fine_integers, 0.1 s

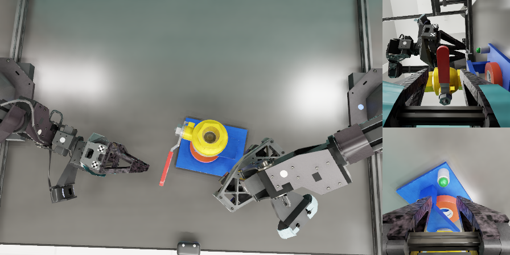R -155 -104 88, 10 10 -99, -74 67 0, 34. L -156 98 125, -32 -95 0, 8 -3 -100, 43. Camera -194 5 811, 18 -1 -98, 3 -100 1
-15545,-10384,8757,-12218,27529,795,3375,-15563,9803,12529,-4316,-20627,21020,4307

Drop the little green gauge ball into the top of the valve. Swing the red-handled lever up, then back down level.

-15540,-10484,7094,-12273,27409,864,3338,-16135,8498,12704,-3681,-20868,20968,4336
